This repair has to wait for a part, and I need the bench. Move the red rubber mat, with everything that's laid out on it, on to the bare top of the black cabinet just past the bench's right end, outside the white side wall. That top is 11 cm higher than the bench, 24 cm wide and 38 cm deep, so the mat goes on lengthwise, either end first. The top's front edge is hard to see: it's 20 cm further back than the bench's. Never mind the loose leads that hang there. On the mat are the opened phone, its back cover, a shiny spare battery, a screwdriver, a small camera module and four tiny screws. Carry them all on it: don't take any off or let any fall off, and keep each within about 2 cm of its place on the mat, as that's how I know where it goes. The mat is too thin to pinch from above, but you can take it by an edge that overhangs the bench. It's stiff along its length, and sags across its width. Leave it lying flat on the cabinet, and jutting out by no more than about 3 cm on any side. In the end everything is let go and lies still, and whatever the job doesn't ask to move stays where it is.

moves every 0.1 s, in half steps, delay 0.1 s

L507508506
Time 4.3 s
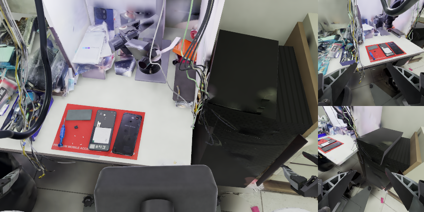C558 R597677322465558573590500543082e570660216 L400676316530555578593500464083e437662214

L515516512
L534532529500500500495e506492483
L549546542500500500495e508492484
L565560552498504499485
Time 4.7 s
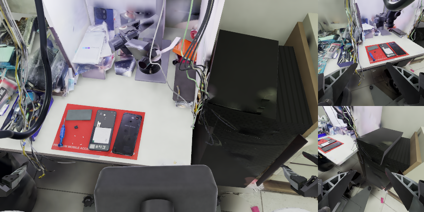C558 R597677322465558573590500543082e570660216 L405683321529555578594500465078e439663215

L571562568501502498488
L572554581502500499476
L571550585501502498481
L568542590501502498470
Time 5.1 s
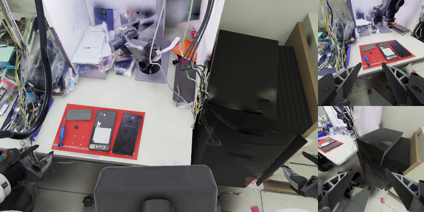C558 R597677322465558573590500543082e570660216 L419695336530556578593500464050e443666220

L564538595502500499479
L563532599502502499472
L562530603501502498481
L557524608502500499480
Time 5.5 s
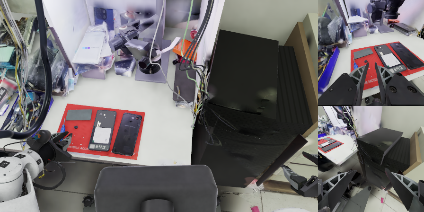C558 R597677322465558573590500543082e570660216 L431704356530556578593500464012e446671233

L554522609502500499488
L549518612502490499500
L547516613502478499500
L541516595487470501500
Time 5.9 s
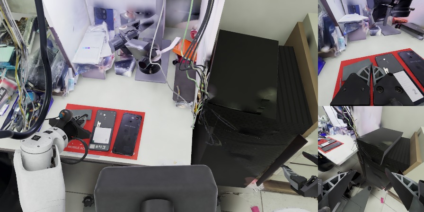C558 R597677322465558573590500543082e570660216 L439709377522555580596501473000e451673250

L533514579472466503500
L522502559470476505500
L519498540470486503500
L502500523481492503500
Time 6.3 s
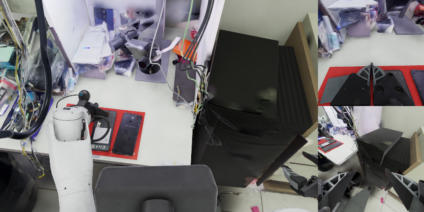C558 R597677322465558573590500543082e570660216 L443714388506574567600500492000e458672265

L502500517489498501500
L498504506
L498498506e508496508
Le510498503
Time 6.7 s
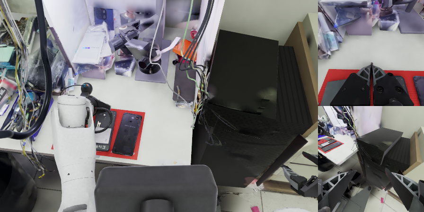C558 R597677322465558573590500543082e570660216 L443714390504577564600501492000e458670271

hold
hold
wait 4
L501504498
L501506498
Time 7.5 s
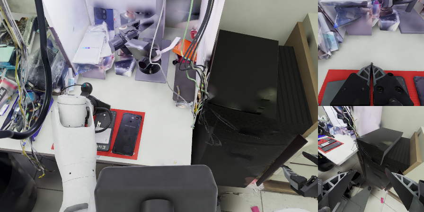C558 R597677322465558573590500543082e570660216 L443714390505577564600500493000e459670271

L501510496
L499510496e516498500
L499510496e518498501
L502510499
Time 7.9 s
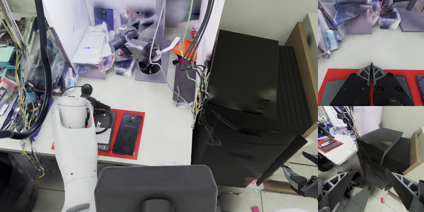C558 R597677322465558573590500543082e570660216 L443716389504577564600501493000e461670271

L501508498
L501508498
L501508496
L500510494
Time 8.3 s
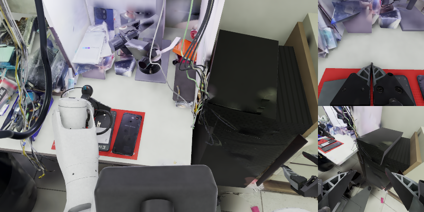C558 R597677322465558573590500543082e570660216 L443717389504577564600500492000e462670271

L500510494
L498512491e514500495
L498512485e515500491
L497512479
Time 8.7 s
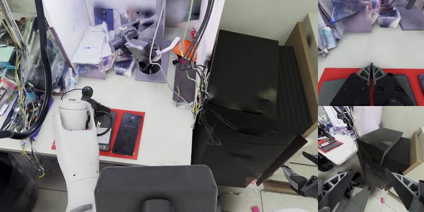C558 R597677322465558573590500543082e570660216 L443717389505576565600501492000e463670270

L497512472
L499514479
Re500500500 L499514487e498502491
L501514482
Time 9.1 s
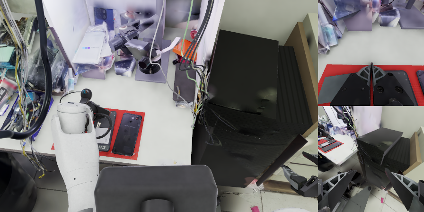C558 R597677322465558573590500543082e570660216 L443717387505576565600501492000e464670268

L498514475
Re500500500 L499514479e492506483
L499516479
L499518481
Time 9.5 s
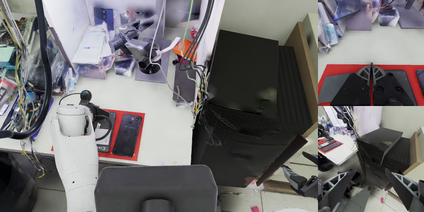C558 R597677322465558573590500543082e570660216 L443717385505575566600501492000e463671266

Re500500500 L498518483e497502489
L499518479
L498520475
Re500500500 L497520479e496504484
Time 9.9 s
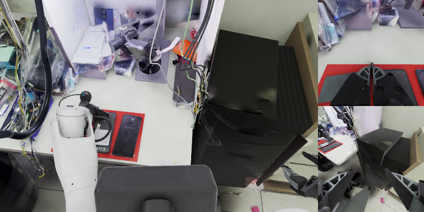C558 R597677322465558573590500543082e570660216 L443717384505575566600501492000e463671265

L497520479
L498520475
L498522475
L498522477
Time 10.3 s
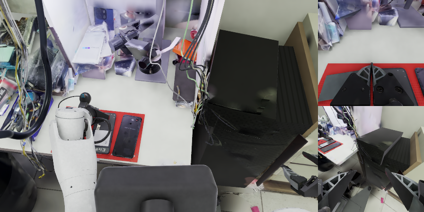C558 R597677322465558573590500543082e570660216 L443717383505575566600501492000e462671263

L498522477
L498522475
L498522475
L498522475
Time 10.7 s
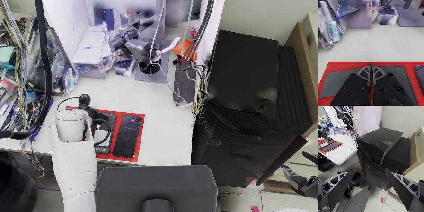C558 R597677322465558573590500543082e570660216 L442717381505575566600501492000e462672262

L498524477
Re500500500 L499524479e497502487
L498522477
L498522475494500498500
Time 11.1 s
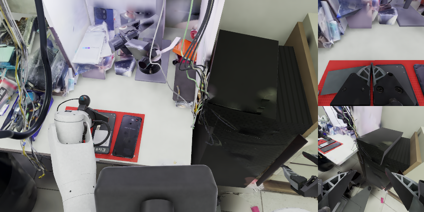C558 R597677322465558573590500543082e570660216 L442717381505575566600501492000e462672261

L498522475494500498500
L498524477494498498500
L498524477494498498500
L498524477492498500500
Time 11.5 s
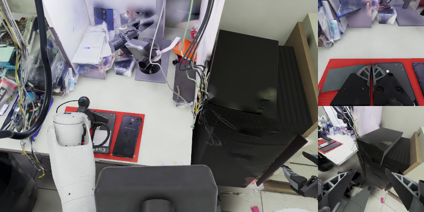C558 R597677322465558573590500543082e570660216 L442717379505574567600501492000e462672260

L497524479492498500500
L497524481492498500500
L497524481494498500500
L499524481494498498500
L500500500500500500500
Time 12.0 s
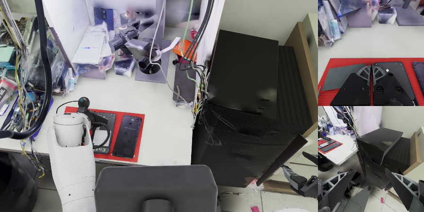C558 R597677322465558573590500543082e570660216 L442717379505574567600501492000e462672259

hold
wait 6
L501502498499502502500
L501504498
L501506496499506504500
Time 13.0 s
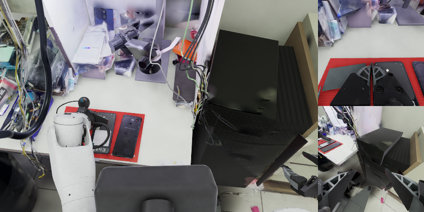C558 R597677322465558573590500543082e570660216 L442717379505574567600501491000e461672259

L501508496497510505500
L500510494496514507500
L500510494496514507500
L501512490494512509500e497500503
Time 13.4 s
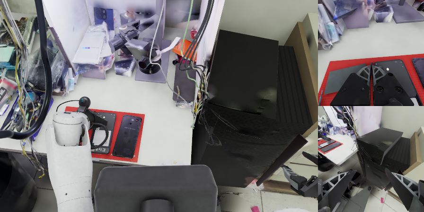C558 R597677322465558573590500543082e570660216 L442717379507575566598506483000e458673259

L499514487494510509500e503500503
L500516485493506502500
L500516484491506502500
L499518479491502502500
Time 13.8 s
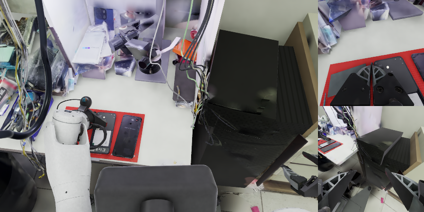C558 R597677322465558573590500543082e570660216 L442717379508577563597510476000e457673260

L498520477492500500500e518500494
L498520475494500500500e523500491
L499520473494498498500
L497522470494498498500
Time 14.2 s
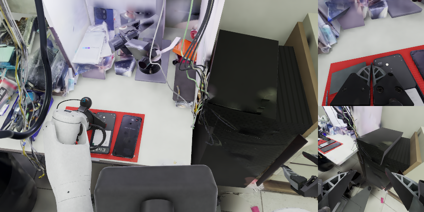C558 R597677322465558573590500543082e570660216 L442717377508578563596510475000e458673259

L498522468494498498500
L499522473494498498500
L499524473494498498500e521498489
L499526473494498498500e523498490
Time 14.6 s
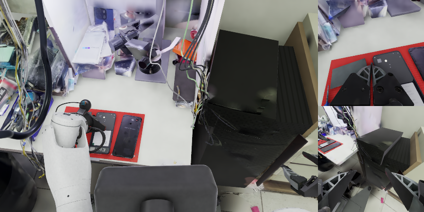C558 R597677322465558573590500543082e570660216 L442717375508577563596511475000e459673257

L499526471494498498500
L497526470492500498500
L497528470492498498500
L497528470492498500500
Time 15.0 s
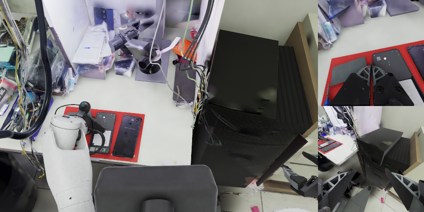C558 R597677322465558573590500543082e570660216 L442717373508577563596510475000e461672257

Re500500500 L499528473492498500500e500500485
L499530473492498500500
L497530472492498498500
L497530470492498498500
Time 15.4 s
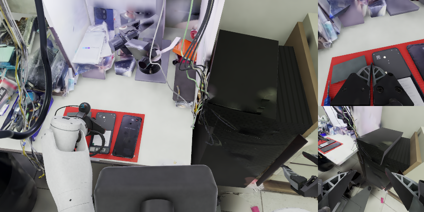C558 R597677322465558573590500543082e570660216 L442717372507577563596511476000e461673255

L497530470492498498500
L497530470492498500500
Re500500500 L497530472492498500500e500500485
L497532470492498500500
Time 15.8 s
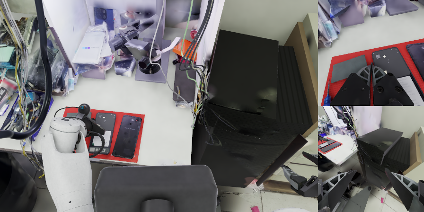C558 R597677322465558573590500543082e570660216 L442717372507577564596511476000e461673254

L498532468490498497500
L496532466490498497500
L496532466490498497500
L496534466490498499500
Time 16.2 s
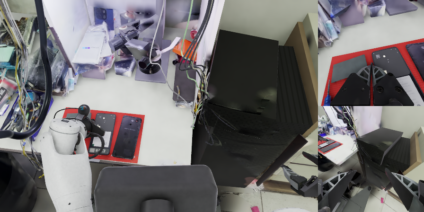C558 R597677322465558573590500543082e570660216 L442717371508577564596511476000e461673254

L498534468490498499500
L497534470490498499500
L497534472490498499500
L497534472490498499500
L500500500500500500500
hold
L501502498
L499500496
L499498496
hold
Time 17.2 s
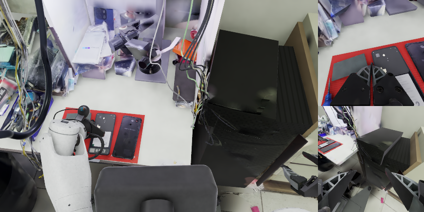C558 R597677322465558573590500543082e570660216 L442717370508577563596510476000e461673253

hold
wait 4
L502490494
L501480488
L498468468508512510500
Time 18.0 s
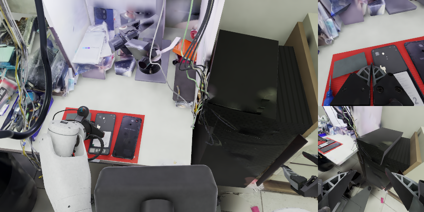C558 R597677322465558573590500543082e570660216 L442715368508577563597510476000e461673249

L497460450516524519500
L493472430524530527500
L492482426533534533500
L493498424532532535514
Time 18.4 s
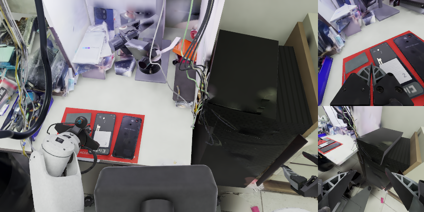C558 R597677322465558573590500543082e570660216 L441707358509565576585535460000e458670233

L491504425532530535506
L491506430534528538500
L491510432533524540500
L492516436533520542507
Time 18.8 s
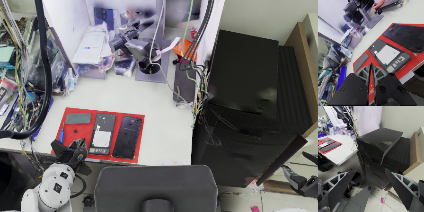C558 R597677322465558573590500543082e570660216 L439706345510544589561568459003e455662213

L493518438533518542508
L497520441533518542510
L496522445535516542506
L496528453535510542508
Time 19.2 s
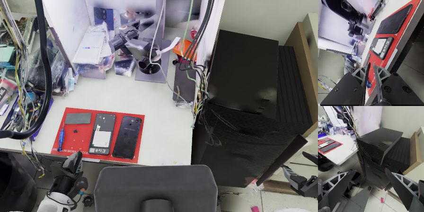C558 R597677322465558573590500543082e570660216 L437708334510522597529593476015e451657204

L497530458535508542506
L499534473528506534505
L497538487524502527500
L499530502515500514500
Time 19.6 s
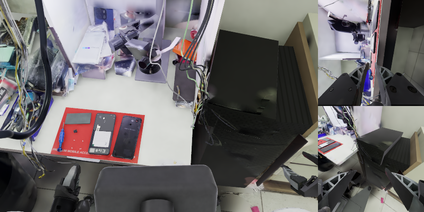C558 R597677322465558573590500543082e570660216 L436714327510502599502600497022e448658206

L499524510505502505500
L499506510
L500500506
L501498504
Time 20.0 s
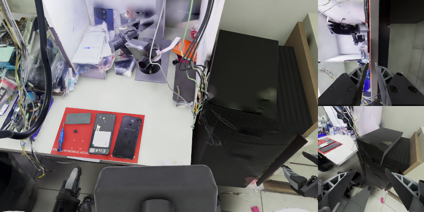C558 R597677322465558573590500543082e570660216 L436718328511501599499600499022e446661210

L501496504
L501496502
L501496502
L501496502
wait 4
L502500515501498498495
L503500530501500498495
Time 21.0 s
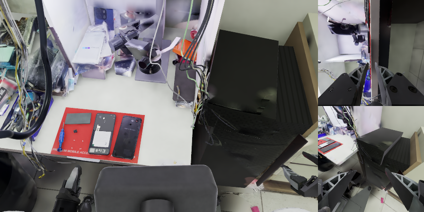C558 R597677322465558573590500543082e570660216 L436717329511500599500600500020e446661211

L504502532500500500493
L502502525499500502495
L501502513500500500485
L501502504500500500487
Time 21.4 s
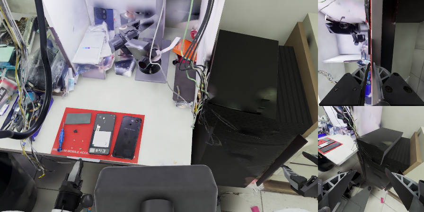C558 R597677322465558573590500543082e570660216 L437717334511500599500600500003e446663213

hold
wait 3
L500502494
L499502487
L496502474
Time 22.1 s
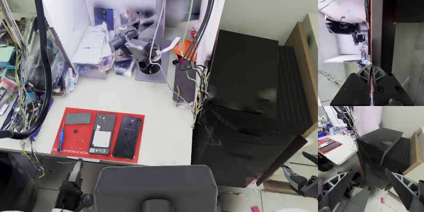C558 R597677322465558573590500543082e570660216 L437717333511500599500600500000e446663213

L496502468
L495502472
L495500480
L496498491
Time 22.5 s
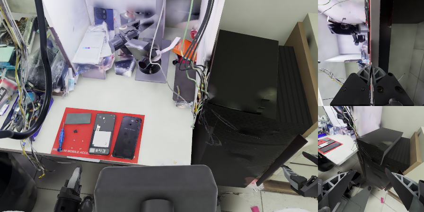C558 R597677322465558573590500543082e570660216 L437718328511500599500600500000e446661211

L497498497
hold
hold
hold
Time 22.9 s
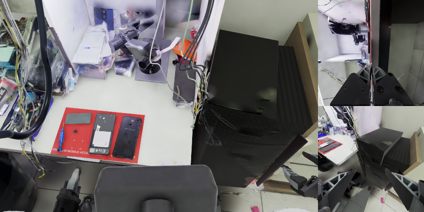C558 R597677322465558573590500543082e570660216 L436717328511500599500600500000e446660210

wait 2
L501490502498500501500
L502478507494500500500
L507464529478500505500
L510456548464498509500
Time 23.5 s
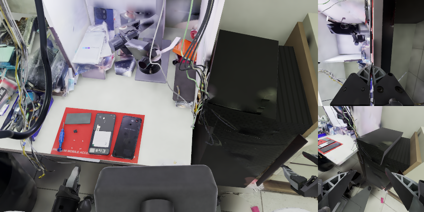C558 R597677322465558573590500543082e570660216 L437715331511510599498599490000e447659208

L511448567459498514500
L511462575455498515500
L509466554475498508500
L511468563473496507500
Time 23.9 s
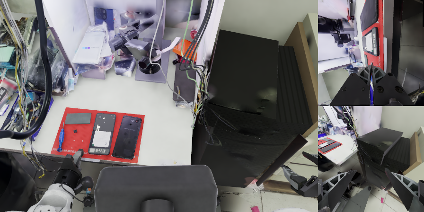C558 R597677322465558573590500543082e570660216 L438708343507538592490592463000e449660210

L509494570454494511500
L511468569477498509500
L511470575475498508500
L508498579452494510500
